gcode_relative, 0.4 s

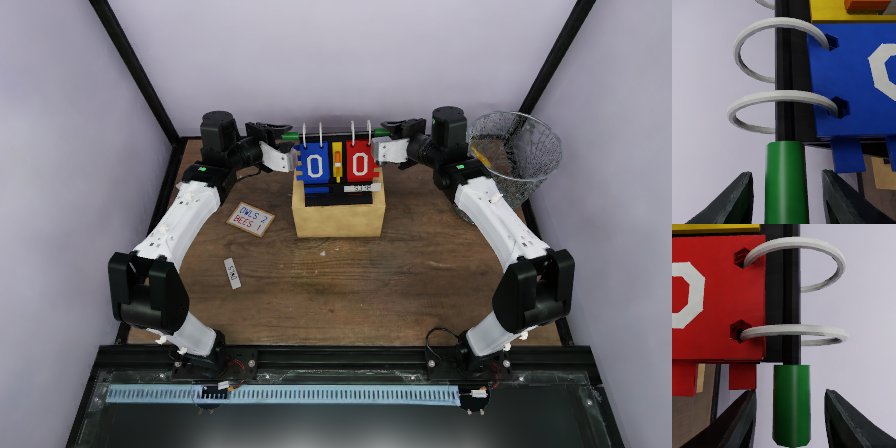R 454 -105 331, 73 61 -32, 38 2 92, 36. L 451 123 328, 67 -69 -27, -38 -1 -92, 35. Camera -172 3 959, 52 1 -86, 0 -100 -1

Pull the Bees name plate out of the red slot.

T1 G91 G1 X-23.4 Y-17.2 Z9.6 A0.0 B0.2 C0.0 S36.3
T2 G91 G1 X-20.9 Y20.4 Z9.3 A-0.2 B0.1 C0.3 S35.7
